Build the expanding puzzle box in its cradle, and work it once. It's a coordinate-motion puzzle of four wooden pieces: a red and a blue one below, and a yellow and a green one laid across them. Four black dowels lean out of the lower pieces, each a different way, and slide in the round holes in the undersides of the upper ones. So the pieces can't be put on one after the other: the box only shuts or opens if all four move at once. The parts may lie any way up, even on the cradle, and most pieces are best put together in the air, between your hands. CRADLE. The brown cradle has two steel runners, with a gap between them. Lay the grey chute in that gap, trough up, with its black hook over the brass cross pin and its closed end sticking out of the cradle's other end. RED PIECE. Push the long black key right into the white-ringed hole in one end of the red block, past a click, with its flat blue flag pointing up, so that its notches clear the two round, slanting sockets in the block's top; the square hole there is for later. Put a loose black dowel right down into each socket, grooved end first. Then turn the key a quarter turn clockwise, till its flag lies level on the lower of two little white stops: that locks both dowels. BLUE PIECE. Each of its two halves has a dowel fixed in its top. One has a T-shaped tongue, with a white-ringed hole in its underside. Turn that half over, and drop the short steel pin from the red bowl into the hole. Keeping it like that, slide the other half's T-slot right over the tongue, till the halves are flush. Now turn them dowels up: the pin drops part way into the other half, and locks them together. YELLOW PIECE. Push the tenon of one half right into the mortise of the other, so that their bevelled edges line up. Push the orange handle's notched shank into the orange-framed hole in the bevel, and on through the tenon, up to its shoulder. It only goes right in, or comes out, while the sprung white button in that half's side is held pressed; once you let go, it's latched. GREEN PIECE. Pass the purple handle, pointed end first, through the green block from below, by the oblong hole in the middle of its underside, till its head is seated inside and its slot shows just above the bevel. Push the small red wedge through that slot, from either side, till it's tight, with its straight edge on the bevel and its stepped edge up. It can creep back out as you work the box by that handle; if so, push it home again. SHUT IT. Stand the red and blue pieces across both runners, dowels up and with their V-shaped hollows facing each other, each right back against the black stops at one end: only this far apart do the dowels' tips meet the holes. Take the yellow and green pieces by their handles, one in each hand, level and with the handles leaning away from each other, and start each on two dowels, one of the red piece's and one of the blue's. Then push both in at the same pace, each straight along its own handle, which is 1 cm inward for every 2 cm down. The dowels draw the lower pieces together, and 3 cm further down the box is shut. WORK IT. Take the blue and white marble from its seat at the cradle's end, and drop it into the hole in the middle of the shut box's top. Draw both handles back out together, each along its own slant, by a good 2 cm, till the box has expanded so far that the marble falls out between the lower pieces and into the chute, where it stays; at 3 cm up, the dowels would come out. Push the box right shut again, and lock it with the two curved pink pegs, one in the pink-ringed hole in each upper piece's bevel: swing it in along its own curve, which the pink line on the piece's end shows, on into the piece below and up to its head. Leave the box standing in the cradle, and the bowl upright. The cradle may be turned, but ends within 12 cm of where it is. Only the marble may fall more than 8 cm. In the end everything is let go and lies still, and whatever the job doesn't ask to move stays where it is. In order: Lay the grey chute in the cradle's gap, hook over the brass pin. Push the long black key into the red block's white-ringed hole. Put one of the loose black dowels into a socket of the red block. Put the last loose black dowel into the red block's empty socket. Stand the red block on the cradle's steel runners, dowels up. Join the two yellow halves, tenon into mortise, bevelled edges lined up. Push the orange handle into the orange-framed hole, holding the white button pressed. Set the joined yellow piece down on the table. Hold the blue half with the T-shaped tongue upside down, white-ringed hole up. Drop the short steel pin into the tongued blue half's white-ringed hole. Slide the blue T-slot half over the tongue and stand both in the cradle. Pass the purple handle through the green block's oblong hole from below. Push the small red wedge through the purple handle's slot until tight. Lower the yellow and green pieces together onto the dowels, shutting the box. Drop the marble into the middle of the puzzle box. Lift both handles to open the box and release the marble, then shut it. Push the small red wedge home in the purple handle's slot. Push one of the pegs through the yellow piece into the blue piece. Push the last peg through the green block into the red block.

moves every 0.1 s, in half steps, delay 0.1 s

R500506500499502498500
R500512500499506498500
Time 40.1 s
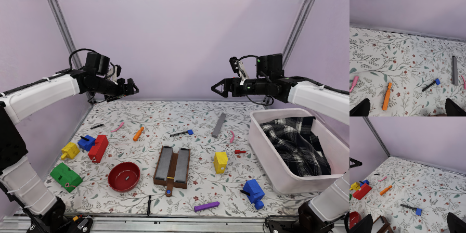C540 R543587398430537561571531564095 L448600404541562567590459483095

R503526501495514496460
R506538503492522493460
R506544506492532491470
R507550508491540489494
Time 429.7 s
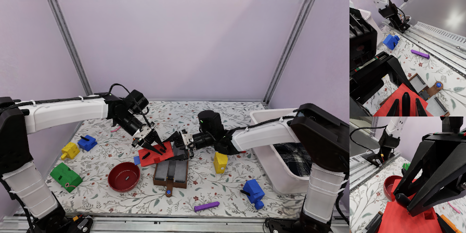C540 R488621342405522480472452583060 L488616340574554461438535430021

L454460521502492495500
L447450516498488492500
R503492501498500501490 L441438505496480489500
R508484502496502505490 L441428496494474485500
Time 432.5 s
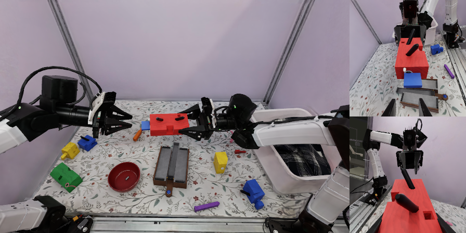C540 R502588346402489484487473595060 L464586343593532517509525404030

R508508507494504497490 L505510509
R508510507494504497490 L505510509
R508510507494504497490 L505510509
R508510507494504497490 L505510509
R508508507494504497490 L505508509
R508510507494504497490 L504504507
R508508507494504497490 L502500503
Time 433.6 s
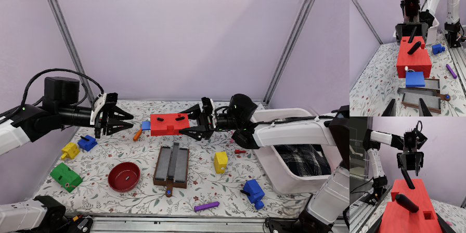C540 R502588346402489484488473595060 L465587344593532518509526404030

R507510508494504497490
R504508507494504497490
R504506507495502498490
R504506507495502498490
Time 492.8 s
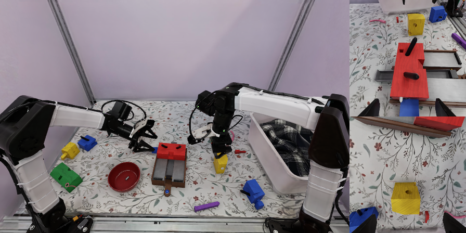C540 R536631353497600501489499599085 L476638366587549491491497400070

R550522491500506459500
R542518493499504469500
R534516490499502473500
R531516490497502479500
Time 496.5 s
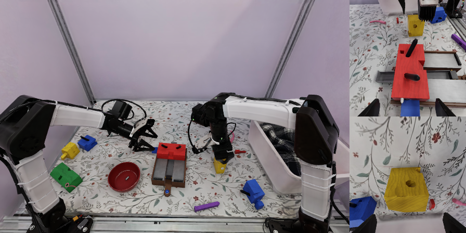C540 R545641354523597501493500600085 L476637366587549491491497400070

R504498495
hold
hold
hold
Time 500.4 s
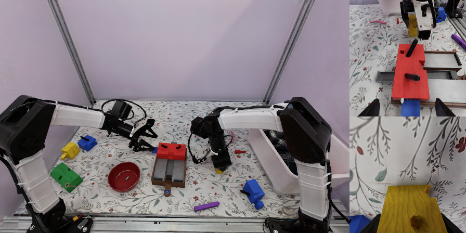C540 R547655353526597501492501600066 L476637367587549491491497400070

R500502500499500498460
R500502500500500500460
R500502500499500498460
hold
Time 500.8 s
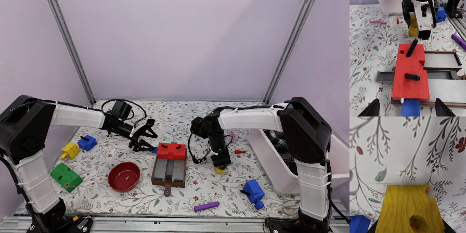C540 R547655353526597501492501600060 L476637367587549491491497400070

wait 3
R500494500 L491500500499498503500
R500486500 L485500502498494505500
R496468497 L465502503494488510500
R495450496 L446502502490482515500
R495434496 L423502502488474523500
R498424497 L406500500486468528500
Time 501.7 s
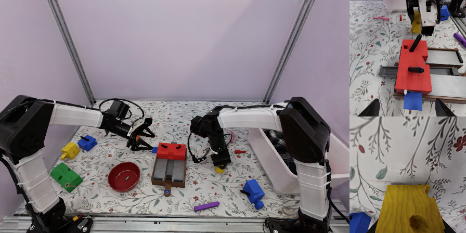C540 R546654353526596500492502600060 L474638368586550492494495400070

R502434495 L423500493487474526500
R502442492 L420506492483472528500
R502448492 L414514489480472530500
R501452493 L420516488481474527500
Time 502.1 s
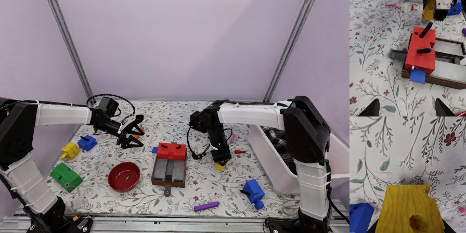C540 R546648353527596499492503600060 L461636370581558502510490401070

R498456497 L412510490480470530500
R498462497503498505490 L409508489481470531500
R498464497505500504490 L420506488482474529500
R496464497506500506490 L413504491482470529500
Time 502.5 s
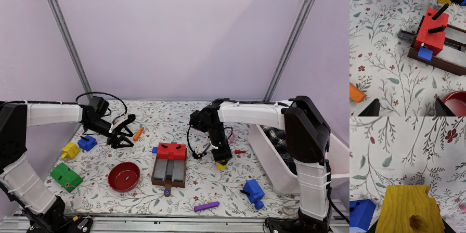C540 R546647353528596498492504600060 L449638370574567508524484404070

R496464497506500506490 L409500493481470531500
R496464497506500506490 L420494497485472527500
R496464497506500506490 L414488502484470529500
R496464497506500506490 L410488500484468529500
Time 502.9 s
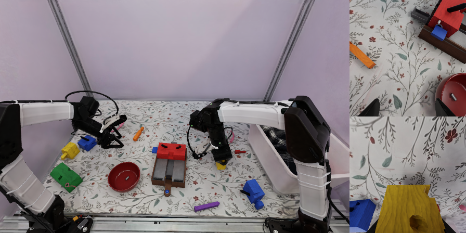C540 R546647353528596498492504600060 L438639370566575510537479410070

R496464497506500506490 L419488499486472528500
R496464497506498506490 L414490498484470529500
R496466497505500504490 L410490495483470530500
R497472499 L418488497485472527500
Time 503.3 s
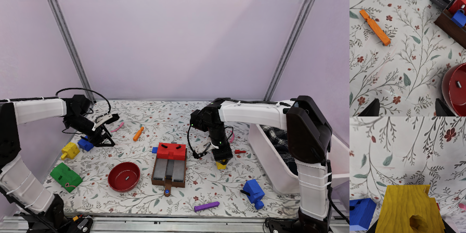C540 R547645353528596499492503600060 L426639371555582513552478418070

R496482500 L411490497483470530500
R497486499 L409494493481468531500
R497488499 L419496495482472529500
R496488500 L411500492477468529500
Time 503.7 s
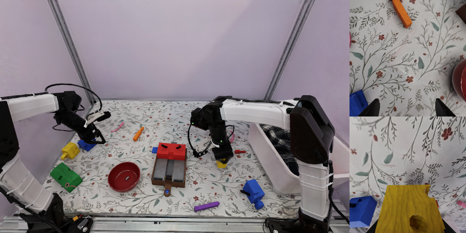C540 R547644353527596499492503600060 L414637372544588516565481427070

R496488500 L407504493475468530500
R496488500 L417502491476470527500
R496488500 L410502491477468529500
R496488500 L408500487476468532500
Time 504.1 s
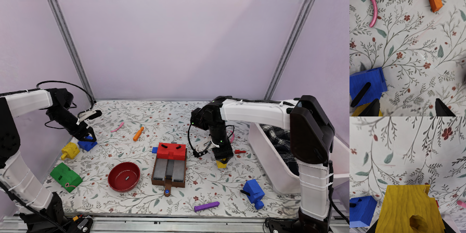C540 R547644353527596499492503600060 L402637374532593515577483438070

R496488500 L416500490479470528500
R497492499 L409500489477468529500
R497494499 L413502487477470529500
R499494498 L420500488479472528500
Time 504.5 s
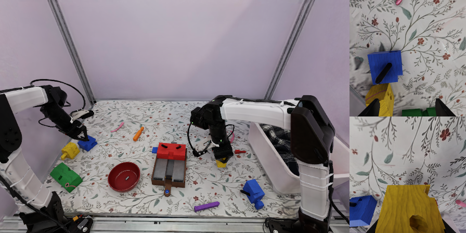C540 R546643353527596500491503600060 L391637374521597512586488450070

R499496498 L428506485480474525500
R499496498 L439508486480478522500
R499496498 L447510486484480520500
R499496498 L454506487485484518500
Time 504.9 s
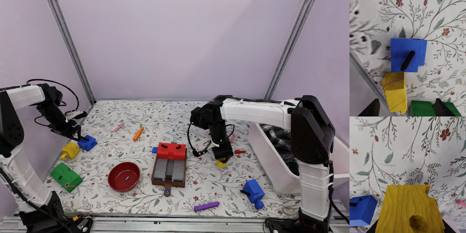C540 R546643353527596500491503600060 L383639375512599508591492459070

R500496500 L463506486488486516500
L467506491490488515500
L471508489492490514500
L472510491492490514500
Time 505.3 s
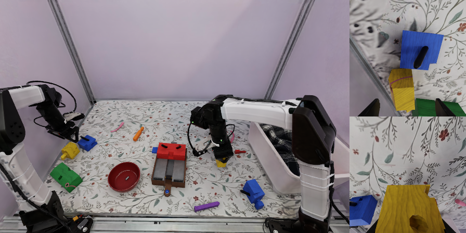C540 R546642353526596500491502600060 L379641374508600504593494465070

L475506491492492511500
L479510491494494510500
L483514491494494510500
L484510493494496510500
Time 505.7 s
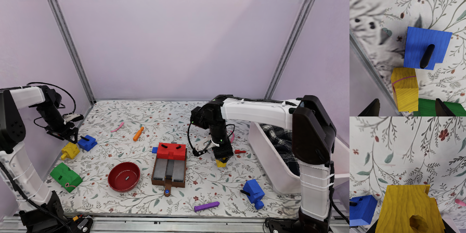C540 R546642353526596500491502600060 L377642374506600503594495467070

L487510489493496508500
L489510485492496507500
L491508484492496507500
L490508483492496507500
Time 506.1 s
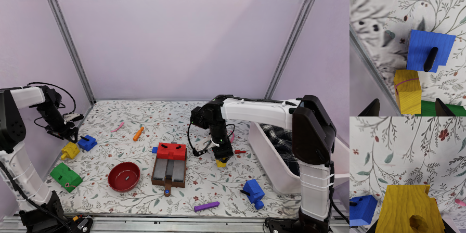C540 R546642353526596500491502600060 L377642375505600504594496467070

L490508483492496507500
L490508483491496508500
L492508482491496508500
L491508480491496508500
L491508480490496506500
L492508482490496506500
L492508482490496506500
L492508482492496507500
L492506482492496507500
L492504482492496507500
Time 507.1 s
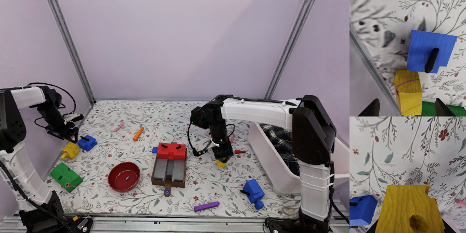C540 R546642353526596500491502600060 L376643375505600504594496467070

L492504482492496507500
L491504480492496507500
L491504480492496507500
L492504482492496507500
L492506482492496507500
L492504482492496507500
L491504480492496507500
L491504480492496507500
L491504480492496507500
L491504480492496507500
L491504480492496507500
L493504483491496505500
L495500487493498504500
L496498493
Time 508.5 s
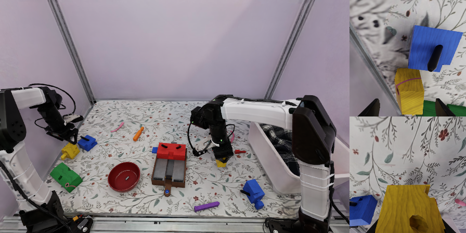C540 R546642353526596500491502600060 L376644374503600502595498468070

L499500494
L501498493
L501498493
L502500495
L502500495
L502498495
L502498495
L502500495
L502498495
L502498495
L502498495
L502498495
L502498495
L500498496
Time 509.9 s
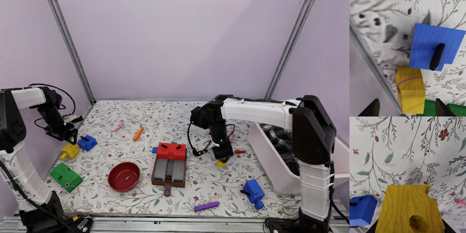C540 R546642353526596500491502600060 L375644374502600501595498468070

hold
hold
hold
hold
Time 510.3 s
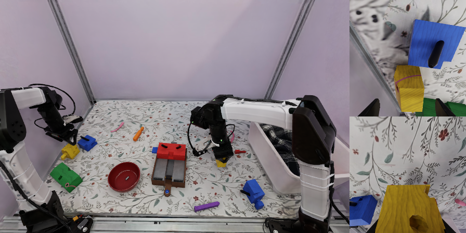C540 R546642353526596500491502600060 L375644373502600500595498468070

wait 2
L500498504
L499498503
L500498504
L499498503
L499498503
L499498503
L499498503
L499504503
L499508503
L500520504
L500532504500498500500
L501546502
L503556498
L503552496499496498500
L502546499
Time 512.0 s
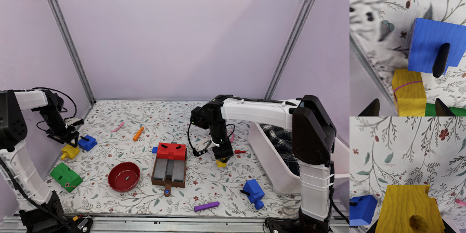C540 R546642353526596500491502600060 L375648373503600499595497469070

L501538502
L502536499
L502534499
L503534498
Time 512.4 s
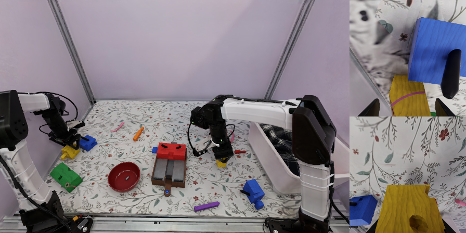C540 R546642353526596500491502600060 L375652373503600500595497470070

L503534496
L504530495
L504526495
L503522496
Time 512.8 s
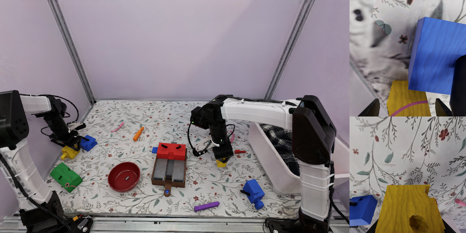C540 R546642353526596500491502600060 L375655373503600500595497470070

L504520495
L505518493
L504518491
L504516491
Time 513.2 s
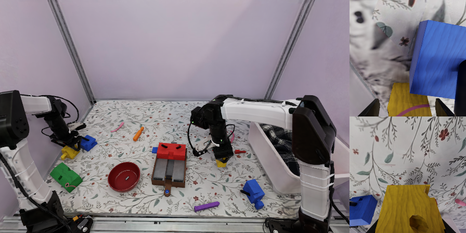C540 R546642353526596500491502600060 L375655374502600501595498470070

L504516491
L505516493
L505516493
L504516491
L505516493
L504516491
L504516491
L504516491
L504516491
L505516493
L503512494
L503508498
L502504499
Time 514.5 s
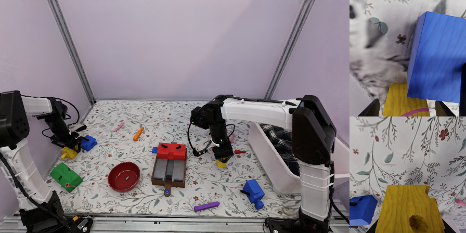C540 R546642353526596500491502600060 L376657373503600499595497470070

L502504499
L502504499
L502504499
L502504499
L502504499
L503504498
L503502498
L503502498
hold
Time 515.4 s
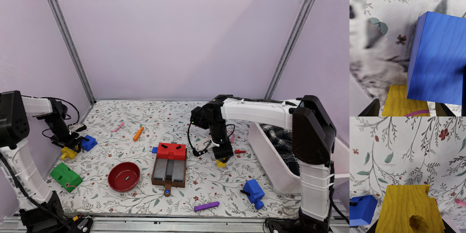C540 R546642353526596500491502600060 L376657373503600500595497470070

L502500499499500498460
L502500499499500498460
L502500499499500498460
L503500501499500498460
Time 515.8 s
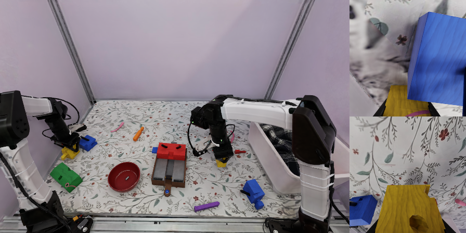C540 R546642353526596500491502600060 L375657373503600500595497470044

L501500502499500498460
L501500502499500498460
hold
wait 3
R495496498500500504490
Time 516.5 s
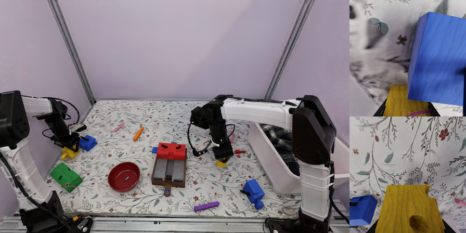C540 R546642353526596500491502600060 L375657373503600500595497470044

R492492498501502506490
R484482495503508514490
R474474494503514521490
R460462490504520532490 L501494502
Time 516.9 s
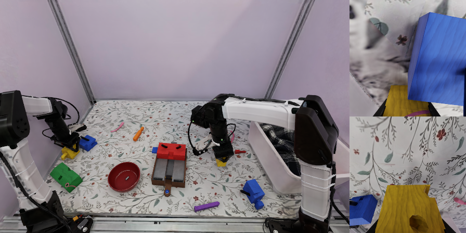C540 R546640353525597501493500600060 L375657373503600499596497471044

R448454488505526538490 L501488502
R437446489508530546490 L501470502
R430442489508532551490 L502452499
R423438490509532552490 L505422502
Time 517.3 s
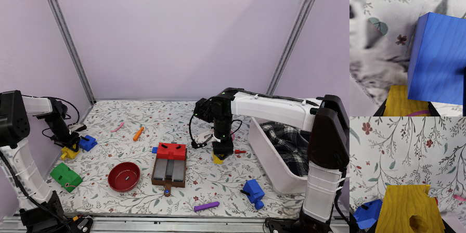C540 R542634351511599504504496600060 L376657373504600498595496471044

R418436489508532555490 L506396503
R415438488508532555490 L521374500505498497490
R415436491506532556490 L535360497508494493490
R420442492507530553490 L553364489508490489490
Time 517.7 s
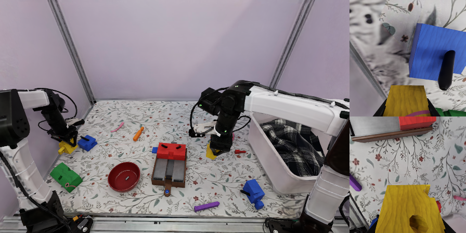C540 R535624350491599509521493598060 L376647374505600497596494472044

R424448492505528550490 L568374487507488484490
R431456495504524544490 L575392483505488481490
R431458495503522542490 L583404484505486476490
R433458499505520541490 L586410486507484476490
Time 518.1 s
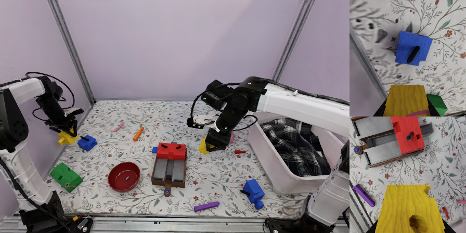C540 R530617348476596515534493594060 L382634375511599500596489476044

R432456497506520543490 L594408488509482475490
R441462501506514536490 L573422491510486481490
R439458502506514536490 L573418491512484480490
R437456503505516538490 L576418492511482478490
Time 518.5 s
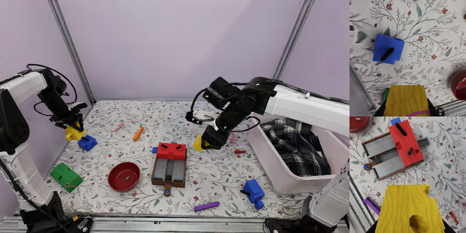C540 R525611347465591521545496589060 L393626374523597501596477484044

R435452502506518540490 L588410494511480475490
R442458503506514536490 L575420495514486481490
R440452504509514536490 L576418492513484479490
R439452506510516538490 L575418490512482477490
